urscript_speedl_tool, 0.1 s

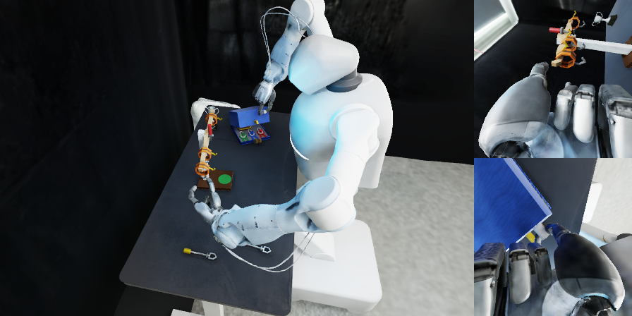R 149 809 1253, 6 99 8, 91 -9 41, 16, tips -51 -81 195, -47 -103 195, -27 -76 98, -7 -80 92, 11 -87 83. L -120 759 684, -5 -22 98, -70 71 12, 64, tips -56 60 200, -56 135 200, -22 76 100, -3 78 94, 16 85 83. Camera 973, 0 67 74, 100 0 0

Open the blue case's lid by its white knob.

speedl(in_tool([0.045, 0.008, -0.033, 0.02, 0.06, -0.05]), a=5) # right
rq_move(255) # right
set_thumb([0.000, 0.000, 0.000]) # right
set_index([0.000, 0.000, 0.000]) # right
set_middle([0.000, 0.000, 0.000]) # right
set_ring([0.000, 0.000, 0.000]) # right
set_little([0.000, 0.000, 0.000]) # right
speedl(in_tool([0.000, 0.000, 0.000, 0.00, 0.00, 0.00]), a=5) # left
rq_move(82) # left
set_thumb([0.000, 0.000, 0.000]) # left
set_index([0.000, 0.000, 0.000]) # left
set_middle([0.000, 0.000, 0.000]) # left
set_ring([0.000, 0.000, 0.000]) # left
set_little([0.000, 0.000, 0.000]) # left
